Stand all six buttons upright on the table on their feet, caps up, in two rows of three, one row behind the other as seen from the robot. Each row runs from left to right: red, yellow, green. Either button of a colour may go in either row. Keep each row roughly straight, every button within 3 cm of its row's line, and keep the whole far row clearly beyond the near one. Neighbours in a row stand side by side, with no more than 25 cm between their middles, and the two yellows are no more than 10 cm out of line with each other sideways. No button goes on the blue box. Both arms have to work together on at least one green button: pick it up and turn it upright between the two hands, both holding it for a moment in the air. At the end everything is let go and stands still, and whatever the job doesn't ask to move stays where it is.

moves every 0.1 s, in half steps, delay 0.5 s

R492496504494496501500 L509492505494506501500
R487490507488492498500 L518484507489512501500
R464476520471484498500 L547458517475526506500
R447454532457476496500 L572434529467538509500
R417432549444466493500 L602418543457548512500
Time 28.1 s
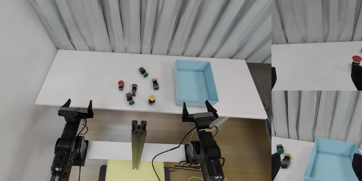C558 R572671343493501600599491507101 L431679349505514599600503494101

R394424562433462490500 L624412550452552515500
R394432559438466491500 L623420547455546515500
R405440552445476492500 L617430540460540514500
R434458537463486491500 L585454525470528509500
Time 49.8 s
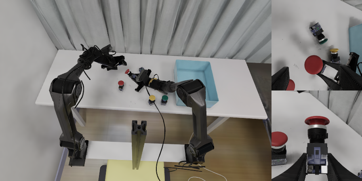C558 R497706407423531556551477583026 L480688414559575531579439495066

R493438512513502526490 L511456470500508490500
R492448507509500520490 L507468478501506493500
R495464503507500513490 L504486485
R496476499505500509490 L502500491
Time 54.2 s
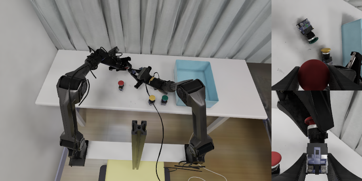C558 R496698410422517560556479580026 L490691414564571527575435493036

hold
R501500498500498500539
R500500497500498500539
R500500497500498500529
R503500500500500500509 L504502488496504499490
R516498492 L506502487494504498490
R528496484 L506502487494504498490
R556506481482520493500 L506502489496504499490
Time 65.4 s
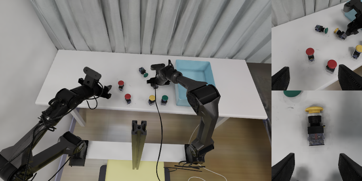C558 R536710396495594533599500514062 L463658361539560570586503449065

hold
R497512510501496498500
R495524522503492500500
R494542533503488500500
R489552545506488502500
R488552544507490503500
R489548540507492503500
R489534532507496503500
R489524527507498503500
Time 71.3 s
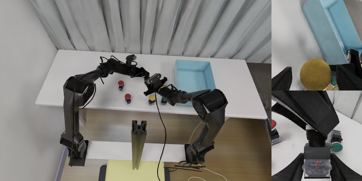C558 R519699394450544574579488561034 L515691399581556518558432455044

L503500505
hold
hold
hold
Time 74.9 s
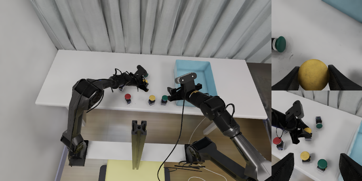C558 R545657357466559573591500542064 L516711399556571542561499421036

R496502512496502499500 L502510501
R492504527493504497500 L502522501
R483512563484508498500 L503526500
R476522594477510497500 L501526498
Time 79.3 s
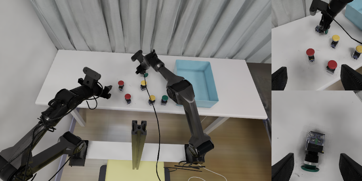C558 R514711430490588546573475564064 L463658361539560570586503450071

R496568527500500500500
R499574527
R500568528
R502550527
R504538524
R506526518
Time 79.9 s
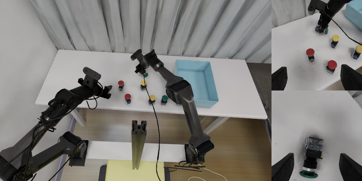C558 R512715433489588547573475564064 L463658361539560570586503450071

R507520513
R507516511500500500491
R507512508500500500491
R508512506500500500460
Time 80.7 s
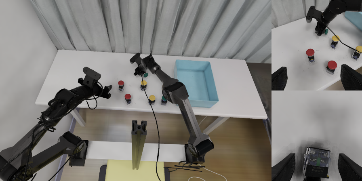C558 R511723437489587547573475564056 L463658361539560570586503450071

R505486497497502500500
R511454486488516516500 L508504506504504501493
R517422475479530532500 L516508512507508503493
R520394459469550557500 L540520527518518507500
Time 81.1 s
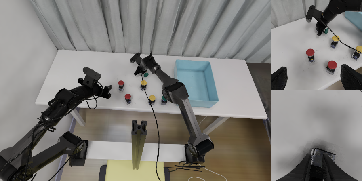C558 R512723438489587548573474563013 L463658361539560570586503450071

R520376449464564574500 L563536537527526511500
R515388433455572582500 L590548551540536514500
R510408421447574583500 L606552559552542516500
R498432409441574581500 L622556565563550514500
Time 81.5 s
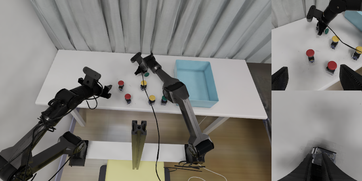C558 R514719436486589543580485558013 L465658362540558571585505448065

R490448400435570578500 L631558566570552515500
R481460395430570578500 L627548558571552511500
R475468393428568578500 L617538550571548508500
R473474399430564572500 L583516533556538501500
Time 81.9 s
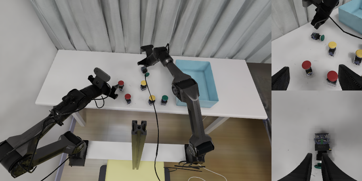C558 R519703429468588535594525525013 L477666370548550572575519437065

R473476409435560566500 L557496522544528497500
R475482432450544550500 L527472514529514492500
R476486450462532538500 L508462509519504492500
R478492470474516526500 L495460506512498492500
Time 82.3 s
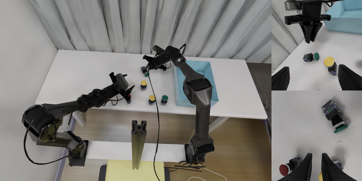C558 R519695413447582524577558473013 L498681381565533568550548428065

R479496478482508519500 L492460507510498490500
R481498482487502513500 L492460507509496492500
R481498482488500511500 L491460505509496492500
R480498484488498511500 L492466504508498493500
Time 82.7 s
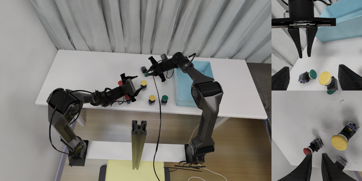C558 R518692402434572522548562438013 L506686383574525562539559430065

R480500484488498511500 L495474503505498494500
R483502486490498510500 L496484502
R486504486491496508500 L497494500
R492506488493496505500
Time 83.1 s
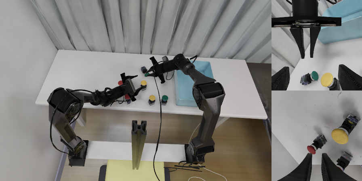C558 R518692402434571523544562435013 L506684383574523563540560431065

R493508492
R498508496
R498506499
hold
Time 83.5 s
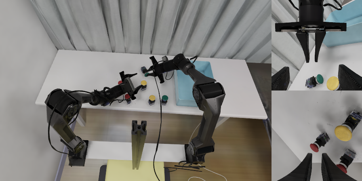C558 R516690401431569522541562434013 L505681383575519564542561433065

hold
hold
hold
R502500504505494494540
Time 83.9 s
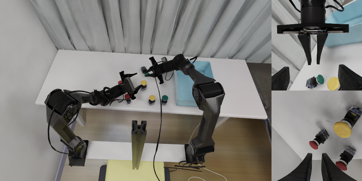C558 R516691400430569520541561433013 L505681384575519564542561433065

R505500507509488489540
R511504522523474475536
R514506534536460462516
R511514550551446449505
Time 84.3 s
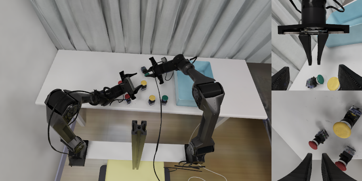C558 R516692400430569519542561433013 L505680384575519564542561433065

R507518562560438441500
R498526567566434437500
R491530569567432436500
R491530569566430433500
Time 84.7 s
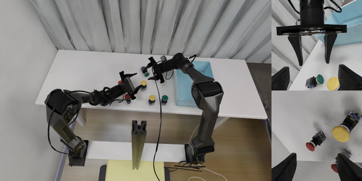C558 R517693404436575517559562448061 L505681384575519564542561432065

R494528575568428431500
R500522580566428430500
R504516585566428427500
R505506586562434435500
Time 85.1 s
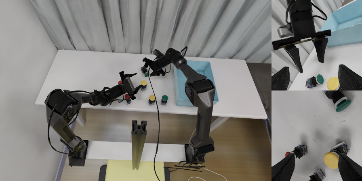C558 R516699410452586518586550488061 L505681384575519564542561432065

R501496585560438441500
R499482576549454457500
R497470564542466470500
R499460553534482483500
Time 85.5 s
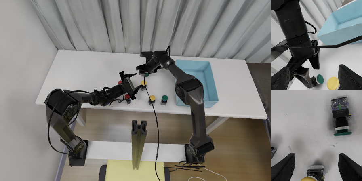C558 R514709417474593526592515537061 L505681384575519564542561432065

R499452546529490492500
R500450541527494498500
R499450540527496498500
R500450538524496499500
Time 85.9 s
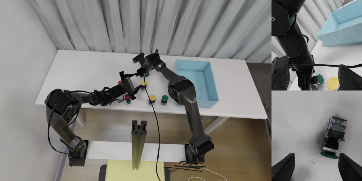C558 R514715423488593535577486563061 L505681384575519564542561432065

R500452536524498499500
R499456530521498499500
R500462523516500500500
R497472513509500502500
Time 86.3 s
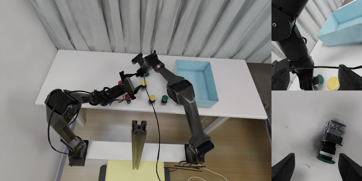C558 R514715425489592537574483565061 L505681384575519564542561432065

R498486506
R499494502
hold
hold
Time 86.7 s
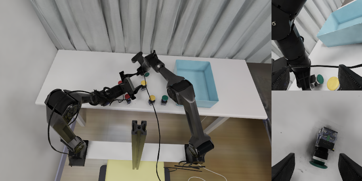C558 R515711429490589545572476565061 L505681384575519564542561432065

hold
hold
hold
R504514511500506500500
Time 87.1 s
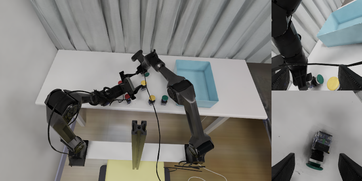C558 R514710429489588546573475564061 L505681384575519564542561432065

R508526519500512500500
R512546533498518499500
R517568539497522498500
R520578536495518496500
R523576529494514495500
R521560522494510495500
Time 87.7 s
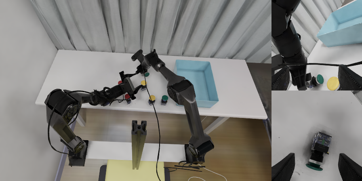C558 R514709430489588547574476562061 L505681384575519564542561432065

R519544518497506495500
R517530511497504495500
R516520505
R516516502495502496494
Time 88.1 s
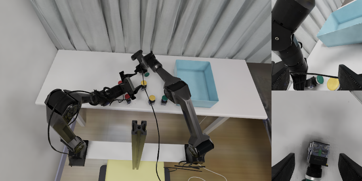C558 R514720437493587548580476555061 L505681384575519564542561432065

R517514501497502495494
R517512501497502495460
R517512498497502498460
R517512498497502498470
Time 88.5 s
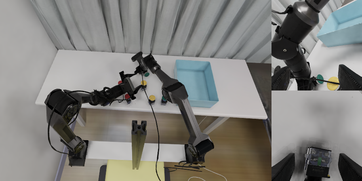C558 R514724439494588548580476554060 L505681384575519564542561432065

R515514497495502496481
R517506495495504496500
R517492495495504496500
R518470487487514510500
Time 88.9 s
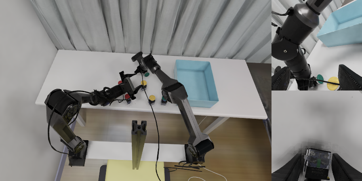C558 R515723440494587548581476554024 L505681384575519564542561432065

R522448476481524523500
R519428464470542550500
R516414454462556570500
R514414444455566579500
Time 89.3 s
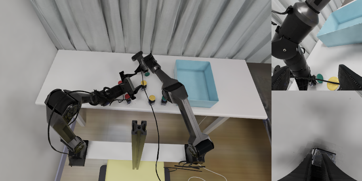C558 R515723439495588547581476553013 L505681384575519564542561432065

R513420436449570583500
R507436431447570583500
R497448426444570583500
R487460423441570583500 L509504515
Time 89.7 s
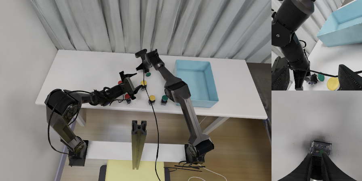C558 R519715435485591538592499538013 L505681384575519564542561432065

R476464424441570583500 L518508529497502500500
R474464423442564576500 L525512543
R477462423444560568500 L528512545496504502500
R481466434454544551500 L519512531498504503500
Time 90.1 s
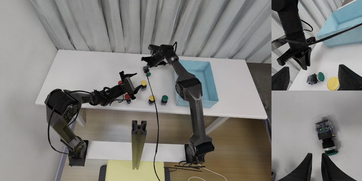C558 R523704425460588525590542492013 L505681384575519564542561432065

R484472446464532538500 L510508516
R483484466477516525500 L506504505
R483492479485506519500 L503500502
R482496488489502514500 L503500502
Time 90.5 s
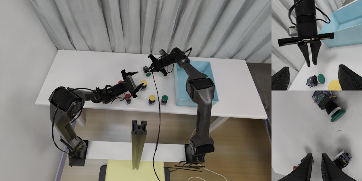C558 R522699413439576520559561447013 L508682389575519563543559432065

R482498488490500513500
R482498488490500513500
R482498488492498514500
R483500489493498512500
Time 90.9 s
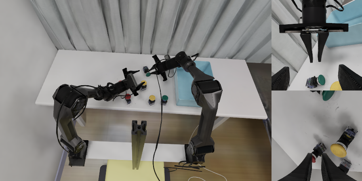C558 R522695408434572521544560433013 L509683391575520562541559431065

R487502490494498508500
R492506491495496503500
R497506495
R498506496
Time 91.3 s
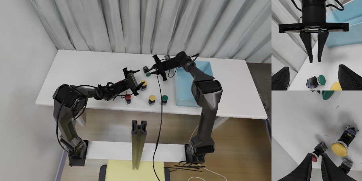C558 R522695408433571522541560432013 L509683391575521562541559431065

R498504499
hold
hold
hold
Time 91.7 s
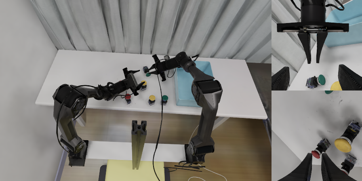C558 R520694407430569519540560430013 L509683391575521562541559430065

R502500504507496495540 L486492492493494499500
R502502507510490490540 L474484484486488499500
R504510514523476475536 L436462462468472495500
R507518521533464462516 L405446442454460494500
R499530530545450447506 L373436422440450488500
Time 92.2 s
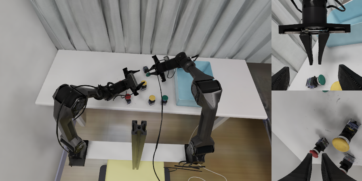C558 R520695407430569519540559430019 L509683391575521562541559430065

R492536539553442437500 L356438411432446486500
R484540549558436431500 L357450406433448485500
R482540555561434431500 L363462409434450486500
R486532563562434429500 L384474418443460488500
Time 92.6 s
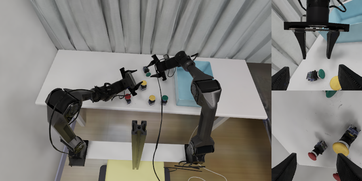C558 R522696410435573519552561440061 L501677386568528568550551429065

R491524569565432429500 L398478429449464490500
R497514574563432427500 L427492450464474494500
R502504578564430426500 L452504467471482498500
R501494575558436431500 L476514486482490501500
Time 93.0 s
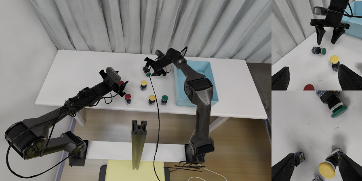C558 R519703414454587519585549481062 L478663372550545574574522437065

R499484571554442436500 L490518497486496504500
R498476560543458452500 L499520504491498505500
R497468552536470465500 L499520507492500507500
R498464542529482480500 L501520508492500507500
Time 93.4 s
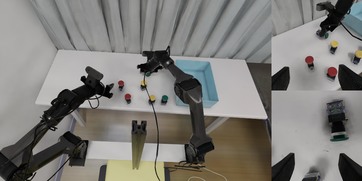C558 R517711421478593528595514527062 L465656362541556572585505448065

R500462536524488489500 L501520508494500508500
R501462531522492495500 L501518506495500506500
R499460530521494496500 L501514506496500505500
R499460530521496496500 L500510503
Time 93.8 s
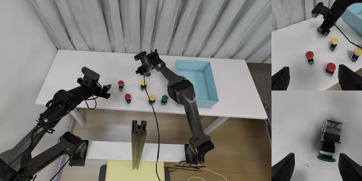C558 R517714427494592538584484552062 L463656361541557571586502449065

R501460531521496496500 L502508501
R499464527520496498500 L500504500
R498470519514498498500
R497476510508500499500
